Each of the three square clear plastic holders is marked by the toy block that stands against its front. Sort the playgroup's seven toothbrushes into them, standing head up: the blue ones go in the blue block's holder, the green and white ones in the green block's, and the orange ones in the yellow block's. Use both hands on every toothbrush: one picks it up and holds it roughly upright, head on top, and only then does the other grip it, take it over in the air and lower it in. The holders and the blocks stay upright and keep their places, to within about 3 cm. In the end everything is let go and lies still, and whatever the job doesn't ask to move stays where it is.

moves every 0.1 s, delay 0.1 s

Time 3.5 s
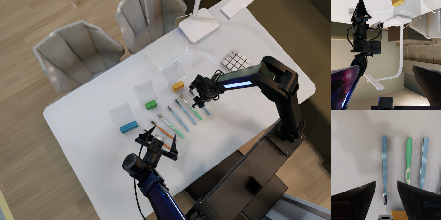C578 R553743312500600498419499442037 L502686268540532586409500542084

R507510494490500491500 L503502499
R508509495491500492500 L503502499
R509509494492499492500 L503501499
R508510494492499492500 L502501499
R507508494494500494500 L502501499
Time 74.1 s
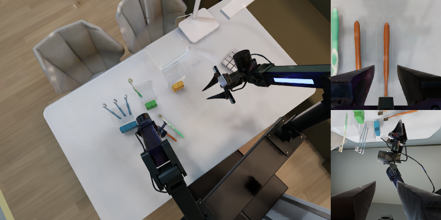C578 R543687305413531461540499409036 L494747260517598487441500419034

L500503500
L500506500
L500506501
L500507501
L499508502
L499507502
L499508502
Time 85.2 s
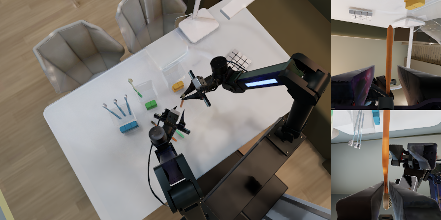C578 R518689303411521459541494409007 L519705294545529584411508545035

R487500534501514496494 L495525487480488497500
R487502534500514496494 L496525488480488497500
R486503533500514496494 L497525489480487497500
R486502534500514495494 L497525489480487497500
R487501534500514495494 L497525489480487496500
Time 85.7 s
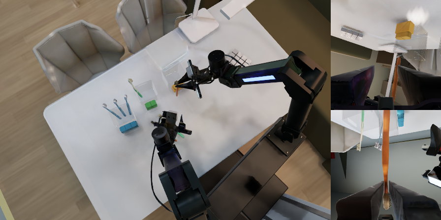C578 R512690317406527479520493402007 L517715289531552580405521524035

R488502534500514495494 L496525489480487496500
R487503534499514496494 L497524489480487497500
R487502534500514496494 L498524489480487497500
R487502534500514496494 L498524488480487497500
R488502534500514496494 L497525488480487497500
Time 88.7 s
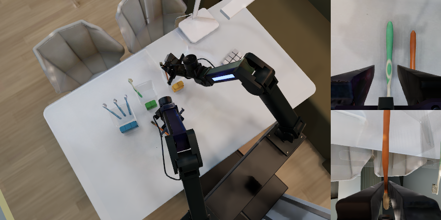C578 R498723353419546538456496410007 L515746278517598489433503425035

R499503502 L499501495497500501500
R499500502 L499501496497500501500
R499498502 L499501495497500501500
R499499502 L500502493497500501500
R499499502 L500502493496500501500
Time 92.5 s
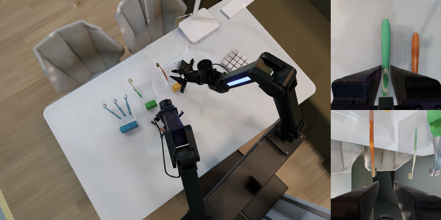C578 R509713339414542528467496406025 L515755276516598486433500426012

R503486477500490502500 L499474506514509502490
R504486478500491502500 L499474508518511502490
R504486477500490503500 L499475510519513502490
R504486478500490503500 L499475512520513502490
R504486477500490503500 L499476512520513502490
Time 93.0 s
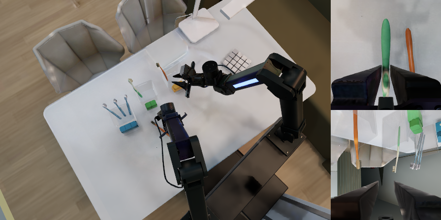C578 R511708329409539516481495402025 L515743276511599504423511437012

R504486477500490502500 L499476513521513502490
R504486477500490502500 L499477514521513502490
R505487477500491502500 L500477515521513503490
R505488476500491502500 L500478515521513503490
R505488476500490502500 L500478515522514502490
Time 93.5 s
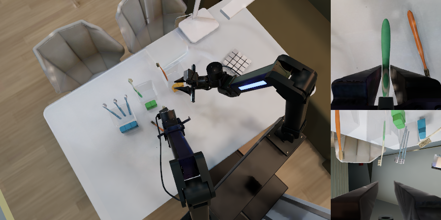C578 R513702320407536504494495400025 L514733279510595529413523456012

R505487477500490502500 L499478516522514502490
R506488477499490502500 L500477516522514503490
R506488476499490502511 L501477516522514503490
R506488476499490502511 L501478515522514503490
R505488477500490501507 L500478515522514503490
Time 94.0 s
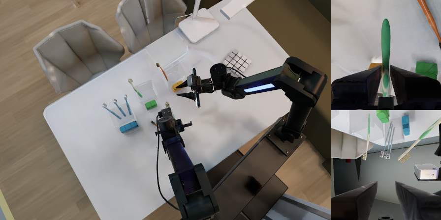C578 R514696311406532491508496400032 L514725283515584553406529481012

R505489477500490501500 L501477515522514503490
R505492481499490501500 L501477515523514503490
R505494484499490501500 L501477514523514503490
R505495487499490501500 L501478513523515503490
R504493489499491502500 L502479511522515503490
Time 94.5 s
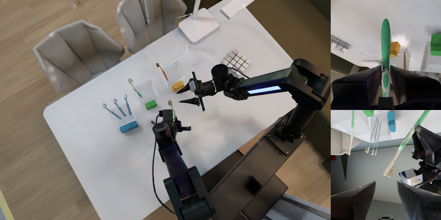C578 R516692303407530477523496403036 L514717287523566571404527507012

R504493490500491502500 L503480510522515503490
R504493490500490502500 L503479509523514504490
R504493490500490502500 L503480509523514504490
R504494489499491502500 L503480508522514504490
R504496492499493501500 L503484506516510503490
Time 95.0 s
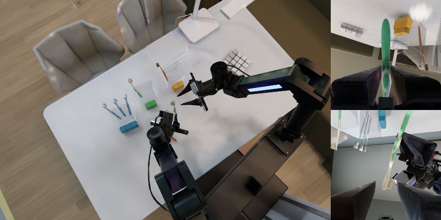C578 R517690299410527465535498407036 L514712290536544582407518531012

R503495493499494501500 L503485504514509502490
R503496493499494501500 L503486504515510502490
R504496492499494501500 L502487503515510503490
R504495492499494501500 L502486503515510503490
R504495492499494501500 L503486503514509503490
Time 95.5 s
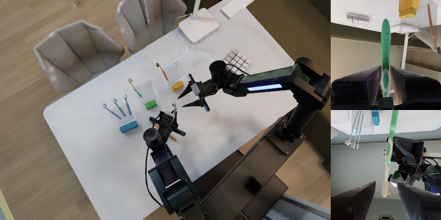C578 R517688296413525458543498410036 L514708292545530584411508544012

R503495494499495501500 L503489502510507502490
R502496496499497500500 L503492501506504501490
R502498497 L502495500504503501490
R502498498 L502496499503502501490
R502498498 L502496499503502501490
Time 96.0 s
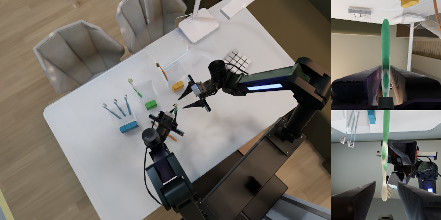C578 R517687295414524454547499412036 L514705293549523584413503550012

R502498498 L502496499503502501490
R502498498 L501496499503502501490
R502498498 L502496499502502500490
R502498498 L502497499502502500490
R502498498 L502497499502502500490
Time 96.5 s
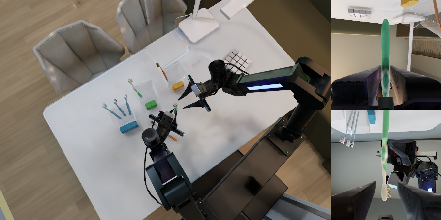C578 R518687295414524454547498412036 L514705293549523584413503549012

R501499499 L502497499502502500490
L502496499502502500490
L502496499502502500490
L501497499
L501497499
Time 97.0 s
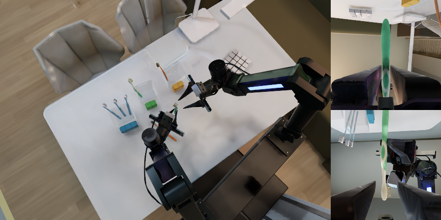C578 R518687294415524453547498412036 L514705293549523584414503550012

L501497499
L501498500
hold
L501498500
hold
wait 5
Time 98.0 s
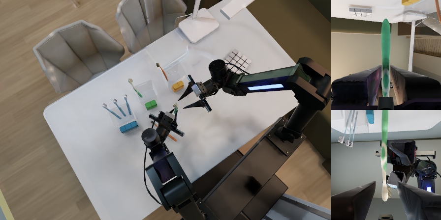C578 R518687294415524453548498412036 L514705293550522584414502551012

hold
R496502498
R491503496
R486505494
R484506494
R486505495
R488503496
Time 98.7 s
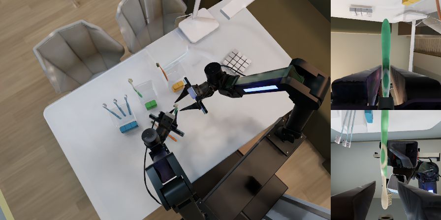C578 R514688292415524452549498413036 L514704293550521584414502551012

R493502499499501500464
R496502500499501500464
R498502501499501500478
R499501500500500500492
R499501500500500500492
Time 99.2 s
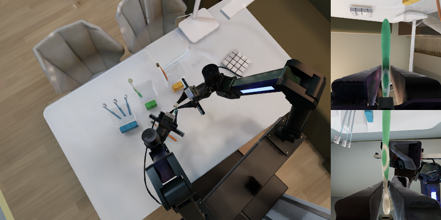C578 R511689291415523453548498412009 L515704293550521584414502551012

R499501499500500500492
L499500500500500501524
L499500500500500501524
L497500496500500500519
L495502491
R496501504499503499492 L491505485496497499500
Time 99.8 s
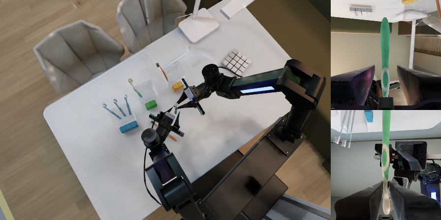C578 R511689291415523453548498412009 L514704292550521584414502551034

R494500509498505499492 L490507483492495499500
R489500518498508499492 L490513484486492498500
R485500523498510499492 L490518486483489498500
R482500529497512499492 L491523486481487497500
R481500530497512499492 L491524487480487497500
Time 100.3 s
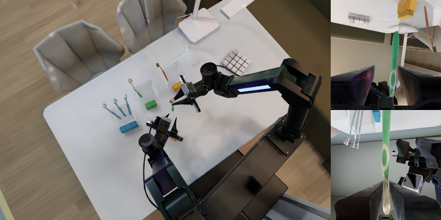C578 R507689297411523460540495408009 L510708286542533584409512541034

R480500532497512499492 L492524489480486497500
R480501532497512498492 L494524490480487497500
R481501532497512498492 L495525490480487496500
R482502532496512498492 L494525489480486496500
R482503532496511498492 L494524489480486496500
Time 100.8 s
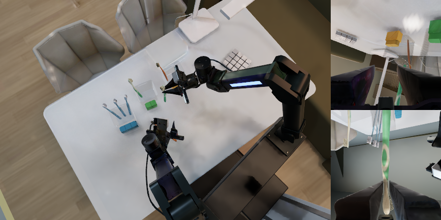C578 R497689311406523475523491403009 L508717281528556578405525517034

R481503532496511498492 L494524489480487497500
R481503532496512498492 L494524489480487497500
R482502532496512498492 L494524489480487496500
R482505531496512498492 L495525488480486496500
R482507532496512498492 L495525488480486496500
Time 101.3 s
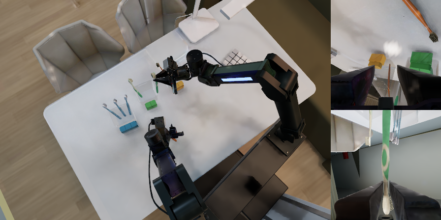C578 R488689324403523490507486401009 L506727278518575563405531490034

R484515529496512498492 L496524488480487497500
R486520527496512498492 L496523488480487497500
R490528521497512498492 L497519489479487497500
R493531516497511498492 L498516490479486496500
R495533509498510499492 L498513490479486497500
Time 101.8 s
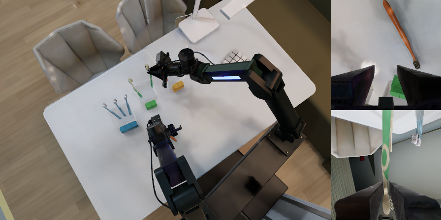C578 R482698336404526505490481402009 L504736275512590542412529463034

R497532505498508500492 L499514489479487497500
R498528503499505501492 L499513488479487496500
R499525503500503501492 L499513488479487496500
R499517504 L500512488478487497500
R500513503 L500512488478487497500
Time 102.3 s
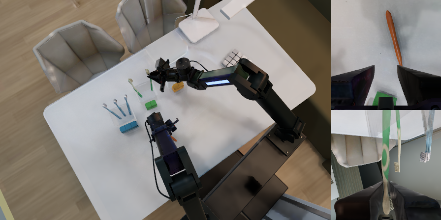C578 R481712336405528511482478404009 L503741274512598518423520440034

R500509503 L500512488478487497500
R500509503 L500512488478486497500
R500509503 L501510487480489497500
R500510503 L501509487483491498500
R500510503 L500505488489495499500
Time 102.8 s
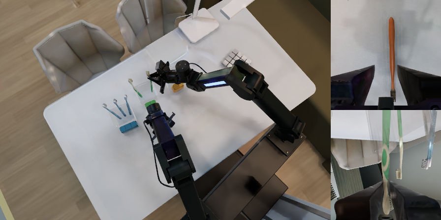C578 R481717336405528512482479404009 L503745274516599494436506423034

R500510503 L500503490493498500500
R501506503 L500501492496499501500
R501506503 L499501493497500501500
R500506503 L499501494497500501500
R501507503 L498500495
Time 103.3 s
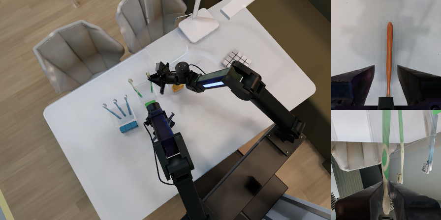C578 R481720336405527512482479404009 L504746272517598489439502421034

R501508503 L498500495
R500507503 L499501494
R501506503 L498501494
R501503503 L498501495
R501501504 L498501495
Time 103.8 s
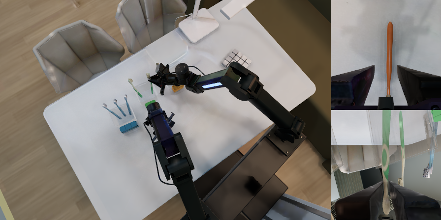C578 R481723336405528512482479404009 L504746272517598489439502421034

R501501504 L499501494
R501501504 L499501494
R501501503 L499501494
R501501503 L498501495
R501501502 L498501495
R501501502 L499501494
R501501502 L499501493497500501500
R501501502 L499501494497500501500
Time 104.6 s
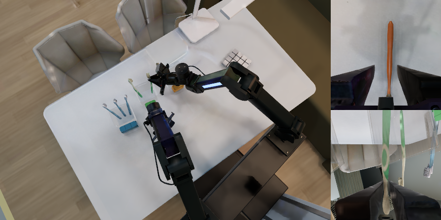C578 R481723337405527512482479404009 L504746272517598489439502421034

R501501502 L498501495
R501501502 L498500495
L498501494
L498501494
L498501494
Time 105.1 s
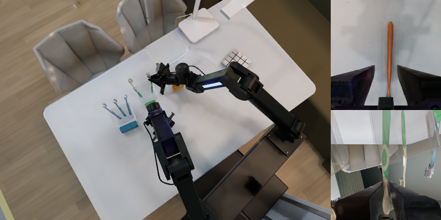C578 R481723337405527513481479404009 L504746272517598489439502420034

L498501494
L498501494
L498501494
L499501495
L500500496
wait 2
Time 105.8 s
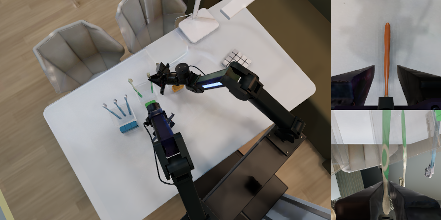C578 R481723337405527513481479404009 L503747271516598487439500421034

hold
R500501500500500500518 L500505499
R500500500500500500518 L500510500
R500500499500500500514 L499517500
L499521502
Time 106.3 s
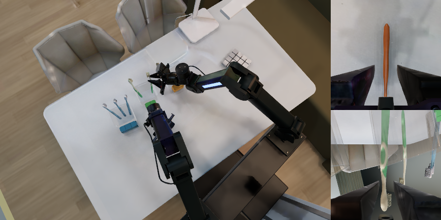C578 R481723337405527513481479404024 L504749270517598486439499421034

R504499499 L499520502
R509498498 L499518503
R515495498 L499513503
R517489499 L499511503
R518487497 L499506502501501500465
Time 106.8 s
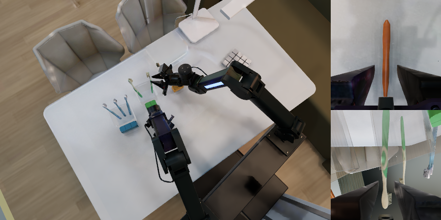C578 R485724337405528514480478404025 L504757270517598486439499421034

R517488495 L499503502501501500465
R515487492501497501500 L499502500500500500479
R514486490502496501500 L499502499500500500489
R513484489502494502500 L499502499500500500490
R513485489503493502500 L499502499500500500490
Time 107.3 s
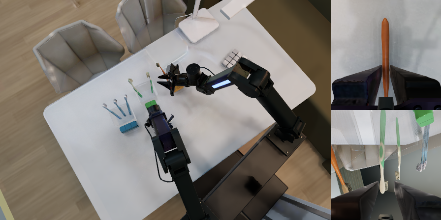C578 R493719334405528512482479404025 L504757271517598487439500421011

R513485488503493502500 L500495499
R513485487503493501500 L500489499
R512484486502493501500 L500480501504503501490
R512484487502493502500 L500473504509506502490
R512485487502492502500 L501470508514510503490
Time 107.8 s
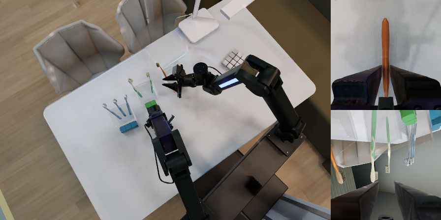C578 R499713329403526503491480402025 L504752270516598488438501422011

R512485486503492501500 L502469512518512503490
R512485486503492501500 L505470515520513503490
R512486485502493501500 L506471518521513503490
R513488486502493501500 L508473519521514503490
R513487486502493501500 L508474520521514503490
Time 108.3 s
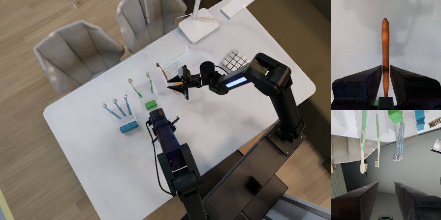C578 R505707323403524494502483401025 L505739272511599510425515435011

R513485486502492502500 L509475522521514503490
R513485486502492501500 L510475522521514503490
R513487485502492501500 L510476523521514503490
R513487485502493501500 L510477523522514503490
R513488485502493501500 L510478523522515503490
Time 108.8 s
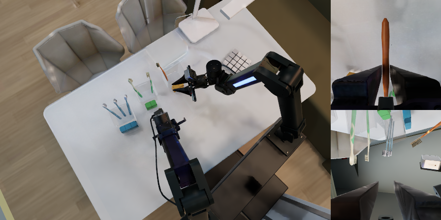C578 R511701317404522485512486402025 L509729279510593535414526457011

R513487486502493501500 L511478523522515503490
R513488486502492501511 L511478523522515504490
R514488485501492501511 L511477522522515504490
R514488485501492500507 L510477521523515503490
R514488485502492500500 L510477521523515503490
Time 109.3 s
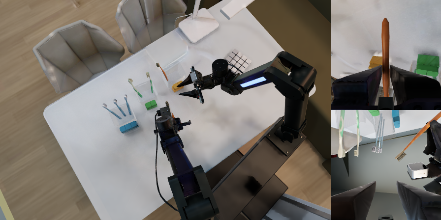C578 R516696312405521476522488403035 L513722285516580557406530483011

R511490487502493501500 L509477519523514504490
R510493489501493501500 L509477519523514504490
R508493490501492501500 L509477518523515504490
R508493491501492501500 L509478517523515504490
R508493491501492501500 L509479515523515504490
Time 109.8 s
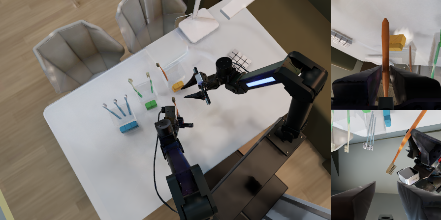C578 R521692308407520468531491405036 L517715292525562575404527510011

R507493491502493501500 L509479514523515504490
R507492491502492501500 L509478513523515504490
R507493492502493501500 L509479512522514504490
R505495494501495500500 L507483508516511503490
R505495494500495500500 L506485507514509503490
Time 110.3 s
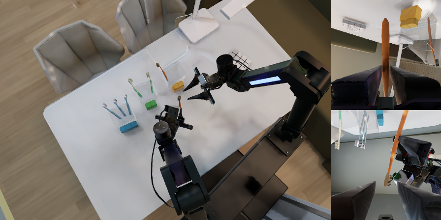C578 R523690305411520460540494408036 L519710296538541583407516534011

R505495494500495501500 L506486507514509503490
R505494494501495501500 L507487506514510503490
R504495495501496501500 L505487505512508502490
R504494494500496501500 L505487504512508502490
R505494494500495501500 L506488504512508502490
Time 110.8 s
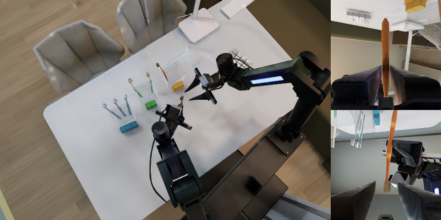C578 R525689304412520456544495410036 L521706299545529584411508545011

R505494494500496501500 L506489503510507502490
R503496496 L504491502507505502490
R502497497 L503493500505503501490
R502497497 L502495500503502501490
R502497497 L502495499503502500490
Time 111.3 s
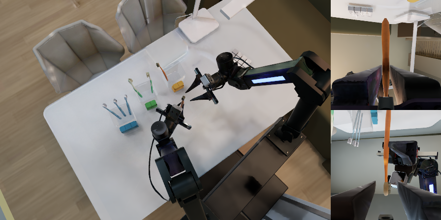C578 R525688303413520454546496411036 L522705300549523584413503550011

R502498497 L502496500502502500490
R502498497 L502495500503502500490
R502497497 L503496499502502500490
R502497497 L503496499502502500490
R502498497 L503495499502502500490
R502497497 L503495500502502500490
R502497497 L503496500502502500490
R502498497 L503495500502502500490
R502497497 L503495499502502500490
R502497497 L503496499502502500490
R502497497 L503496500502502500490
R502498497 L503495500502502500490
R502498497 L503495500502502500490
R502498498 L503496499502502500490
R502499498 L503496499502502500490
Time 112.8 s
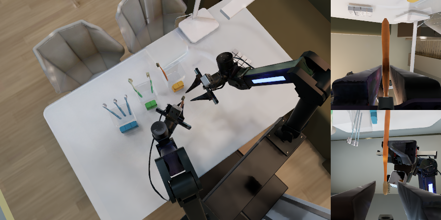C578 R526687303414519453547496412036 L522705300549523584413503550011

R501499498 L503495500503502500490
R501499498 L503495500503502500490
R501499498 L503495500503502500490
R501499498 L503495499502502500490
R501499498 L503495499502502500490
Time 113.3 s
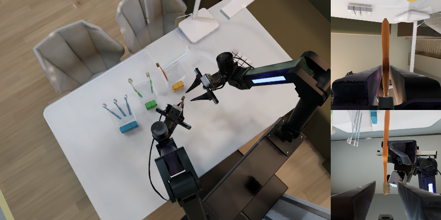C578 R526687303414519453547496412036 L522705300549523584413503550011

R501499498 L503496499502502500490
R497501496 L503496500502502500490
R492502494 L503495500502502501490
R486504492 L503495500502502501490
R482506493 L503496500502502500490
R484504496500501499500 L503496500502502500490
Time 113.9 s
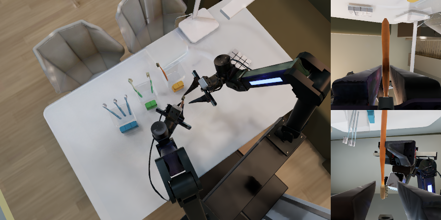C578 R523688300415519452549496413036 L522705300549523584413503550011

R487502497 L503495500503502500490
R493501500500501499464 L503495500503502500490
R496502500500501499464 L503495500502502500490
R498501502500501499478 L503496499502502500490
R500501499499500500495 L502496500
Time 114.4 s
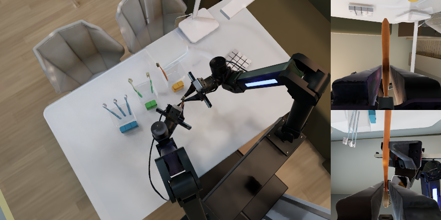C578 R519689299414520453548496412007 L522705300550523584414503550011

R499501499499500500495 L502496500
R499501499499500500495 L502496500
L502495500502502501525
L502495500502502501525
L500493497503502501520
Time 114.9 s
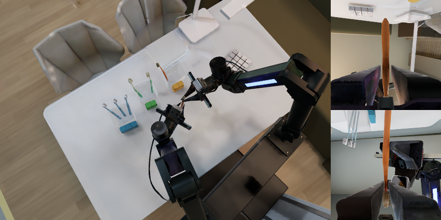C578 R519689299414520452548495412007 L522705300549523584414503550023

L498491493503502500500
R500500505500503499495 L495488489503502500500
R500500510500505499495 L495486487503502501500
R499500521499509498495 L495487486502502501500
R498499529499512499495 L496489487502502501500
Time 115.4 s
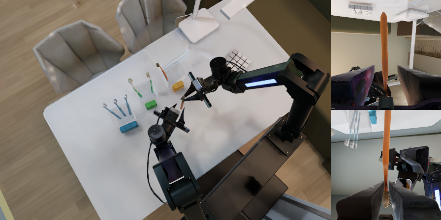C578 R519690300413520455545494411007 L519702296549523584413503550035

R498499534499513498495 L497490489502502500500
R497500536498513498495 L498491490502503500500
R497500537498513498495 L499491491502503500500
R498501537498513498495 L499492492502503501500
R498500537499513498495 L499492492502502501500
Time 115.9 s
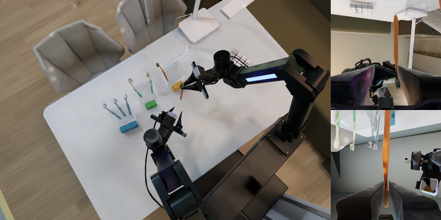C578 R518690315407522471527490404007 L516699291549523584413503550035

R498500538499514498495 L499491492502502501500
R498500537498514498495 L499491492502502500500
R499500538498513498495 L499492492502503500500
R499500538498513498495 L499492491502503500500
R499501538498513498495 L499492491502502501500
